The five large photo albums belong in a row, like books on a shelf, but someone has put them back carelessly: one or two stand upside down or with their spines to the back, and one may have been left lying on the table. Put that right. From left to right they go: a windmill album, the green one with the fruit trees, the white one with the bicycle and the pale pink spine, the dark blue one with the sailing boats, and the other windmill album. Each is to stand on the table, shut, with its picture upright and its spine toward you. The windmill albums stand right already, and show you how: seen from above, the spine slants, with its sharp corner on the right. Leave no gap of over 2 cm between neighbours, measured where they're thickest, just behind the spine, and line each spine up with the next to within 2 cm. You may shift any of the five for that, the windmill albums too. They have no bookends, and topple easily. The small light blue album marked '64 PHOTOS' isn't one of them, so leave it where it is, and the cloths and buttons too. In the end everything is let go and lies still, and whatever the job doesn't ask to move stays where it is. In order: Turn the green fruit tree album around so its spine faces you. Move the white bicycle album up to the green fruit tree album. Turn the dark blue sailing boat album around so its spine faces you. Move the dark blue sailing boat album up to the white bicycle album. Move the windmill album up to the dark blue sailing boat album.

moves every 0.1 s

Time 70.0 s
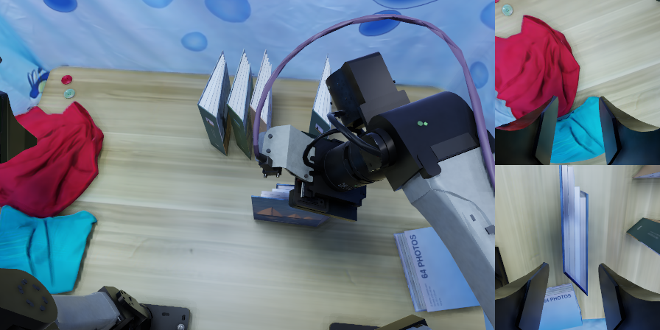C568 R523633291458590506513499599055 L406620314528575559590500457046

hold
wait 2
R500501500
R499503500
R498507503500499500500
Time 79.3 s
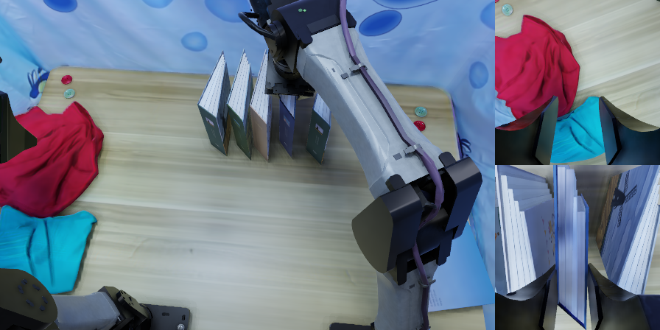C568 R514641343508590543599497486029 L406620314528576559590500457046

R496504496495498502490
R497503493495498502490
R498503492495498502490
R498504491495498502490
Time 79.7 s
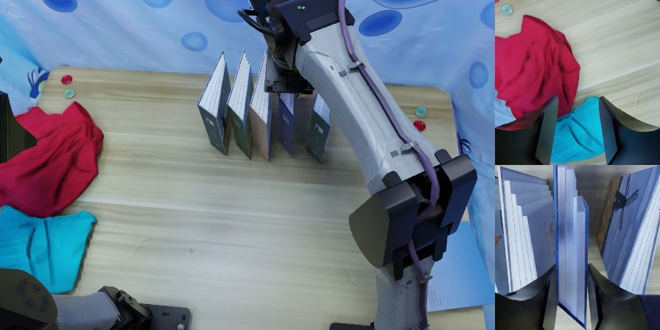C568 R514641344508590543599497487029 L406620314528576559590500457046

R498503492496498502490
R497504492496498502490
R498503493496499501490
R499503494497499501490
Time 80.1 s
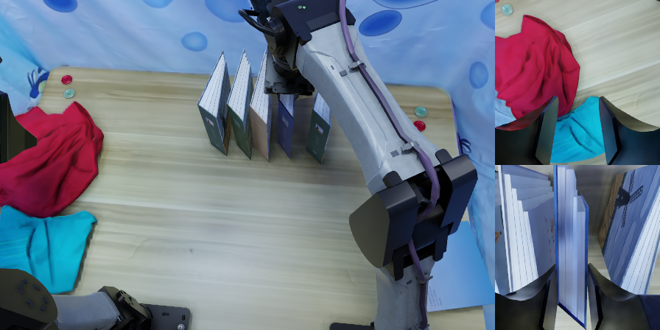C568 R514641343507591541599498488029 L406620314528576559590500457046

R499502495
R499501498
hold
hold
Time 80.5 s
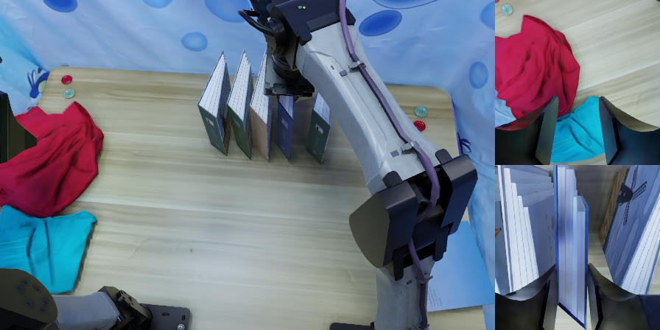C568 R513641342506591540599499488029 L406620314528576559590500457046

hold
hold
hold
hold
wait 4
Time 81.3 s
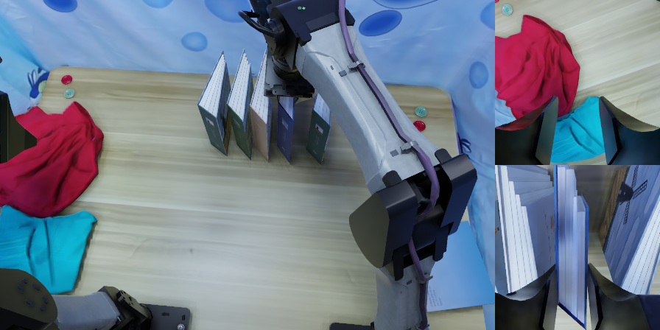C568 R513642342506592540599499488029 L406620314528576559590500457046

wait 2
R498499500
R497499499500500501490
R497500499
R497501499
R498503499
R498503500
R498502501
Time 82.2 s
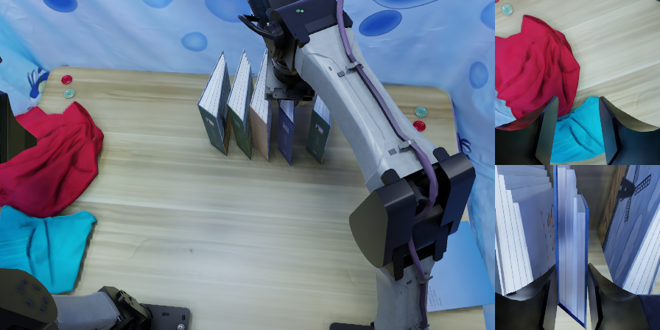C568 R514644341507593537599498489029 L406620314528576559590500457046

R497500503503501502490
R497499504503501502490
R497497505503501502490
R496497505503501502490
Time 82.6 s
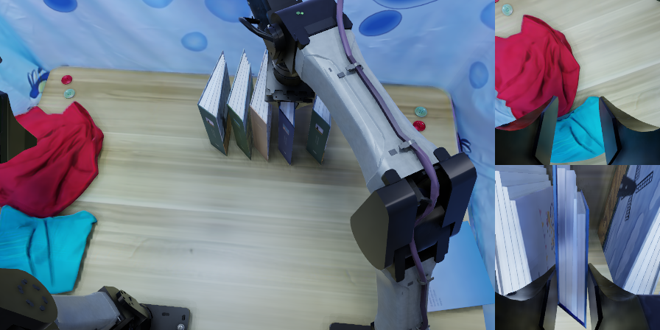C568 R514644340506593537599498489028 L406620314528576559590500457046

R496497505503501502490
R496497505503501502514
R497497505503501502511
R497497505503501502509
R499498501
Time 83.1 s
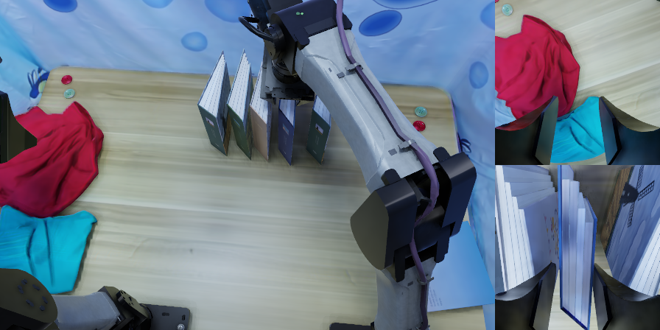C568 R513644342505592540599499488039 L406620314528576559590500457046

R500498498
R500499497
R502496494498500500500
R503494491497500499500
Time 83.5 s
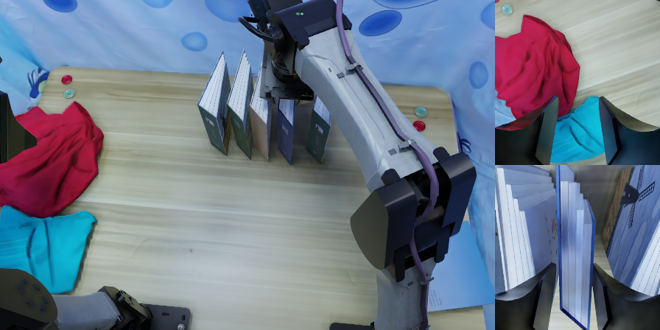C568 R513644342505592540599500488039 L406620314528576559590500457046

R503486489497500499500
R503479486497500499500
R502470484
R502466482
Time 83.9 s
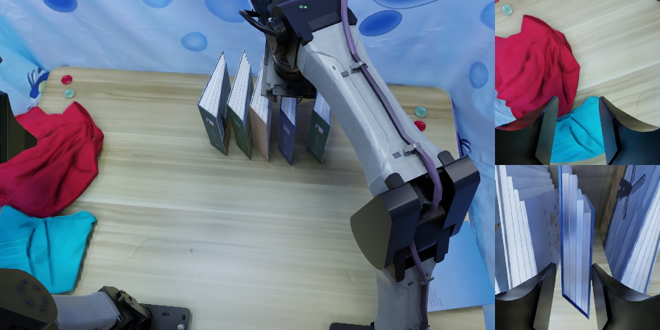C568 R514640341506592539599499487039 L406620314528576559590500457046

R501466481
R499466480499499499500
R502474484500499498504
R508484488500499497500
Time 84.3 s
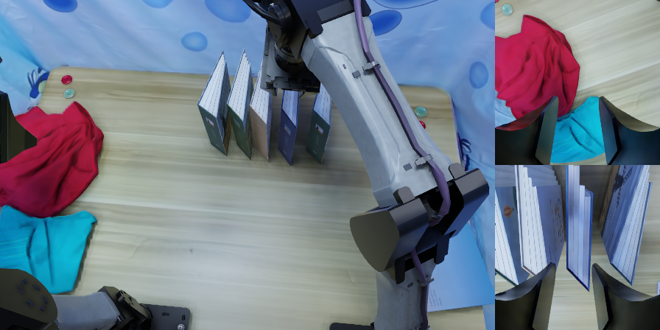C568 R513631338504591541599501487041 L406620314528576559590500457046

R520491493500501496508
R530494498500502495505
R538499500499503493506
R544501505500504493500
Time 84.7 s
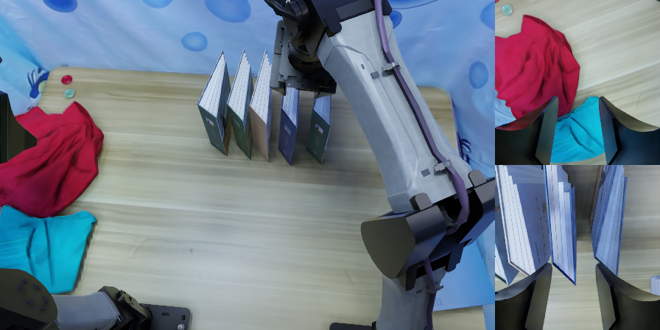C568 R520630337507591540599500483049 L406620314528576559590500457046

R538505508500503493500
R531506511500501494500
R520507514501499495500
R514510516500498495500
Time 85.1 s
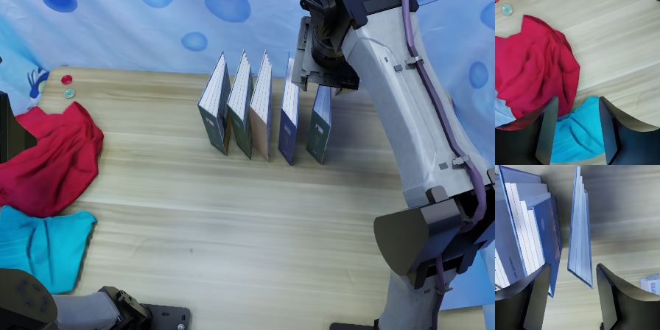C568 R528631340511591541598498479050 L406620314528576559590500457046

R510511514499498496500
R508513513498499496500
R506513512498499496500
R505512510498499496500
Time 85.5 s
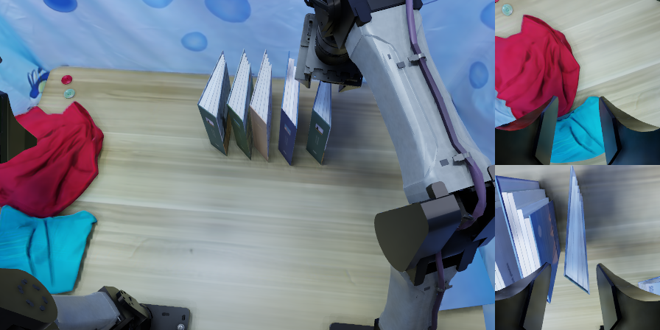C568 R529631341511591541598498479050 L406620314528576559590500457046

R504511508498498496500
R504510508498498496500
R504510508498498496500
R504510508498499496500
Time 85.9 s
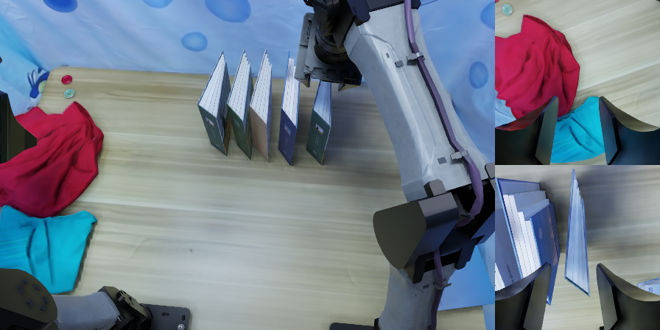C568 R529632342511590541598497480050 L406620314528576559590500457046

R505510505498499496500
R504507502498500497500
R503502500
hold
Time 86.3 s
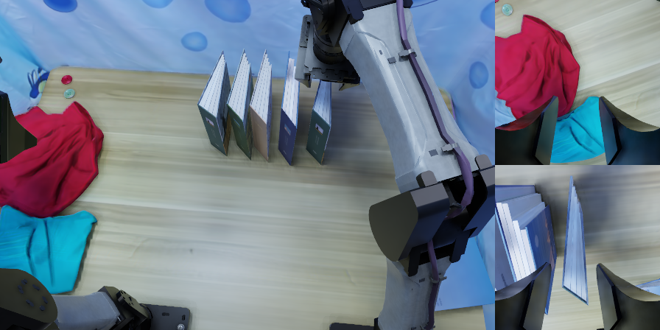C568 R530634344513591540598494481050 L406620314528576559590500457046

hold
R501501498
R501501498
R501501498
R500501498
hold
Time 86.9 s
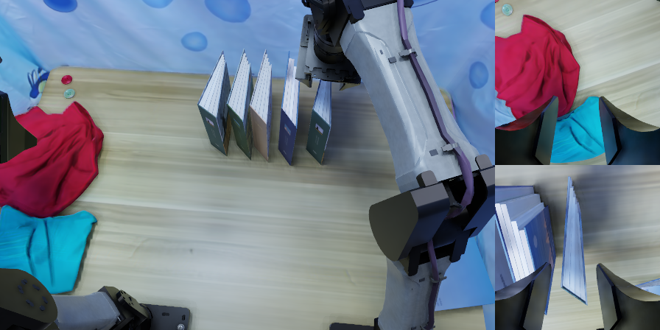C568 R531634344514591540598494480050 L406620314528576559590500457046

hold
hold
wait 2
R499496496
R499493492
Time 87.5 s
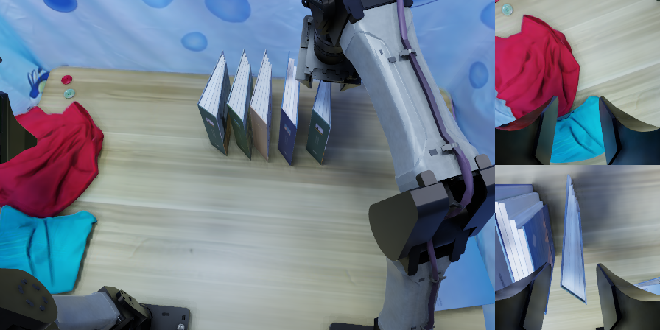C568 R531634343514591539598493480050 L406620314528576559590500457046

R495488488
R490483483501500502500
R481483481502499503500
R470482479504498505500
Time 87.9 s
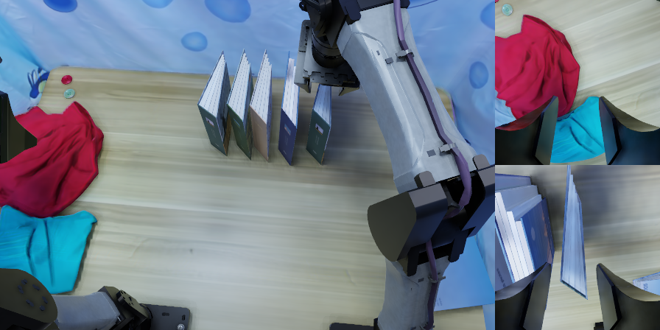C568 R529634341514592537598493481050 L406620314528576559590500457046

R462482477504496505500
R461484476504496506500
R467489484504497505500
R475494489503498505500
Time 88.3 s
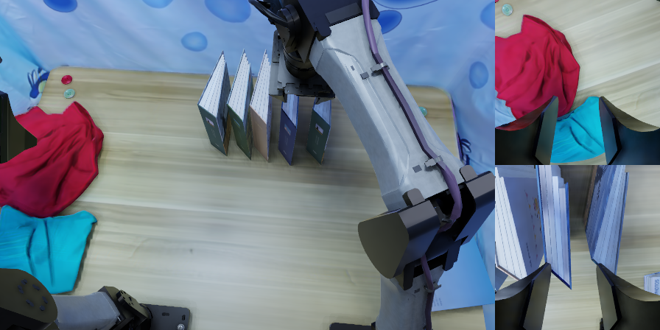C568 R518633336510592538599494487050 L406620314528576559590500457046

R484497500503499504500
R491500507503499504500
R493501509503500504500
R494502510503500504500
